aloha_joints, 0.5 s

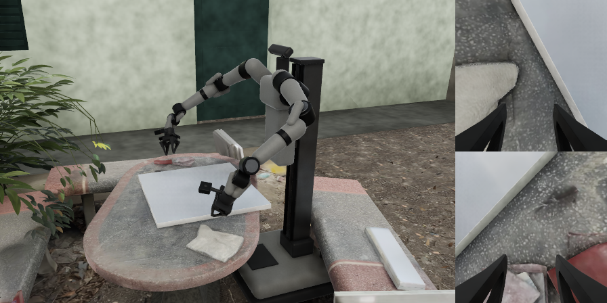R joints -42 57 -53 -59 43 11 -65, 457 -354 77, 15 64 -75, 72 -60 -36, 45. L joints -38 69 -51 -77 57 24 -50, 434 372 90, 29 -57 -77, -49 -78 39, 42. Camera 854 1707 839, -31 -89 -34, -94 33 0
[-0.658, 1.208, -0.890, -1.340, 1.003, 0.418, -0.868, 0.47, -0.731, 0.999, -0.924, -1.037, 0.744, 0.199, -1.141, 0.50]

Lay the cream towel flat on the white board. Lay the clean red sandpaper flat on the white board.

[-0.695, 1.264, -0.942, -1.402, 0.758, 0.299, -0.867, 0.41, -0.739, 0.968, -0.879, -0.942, 0.411, -0.096, -1.214, 0.44]
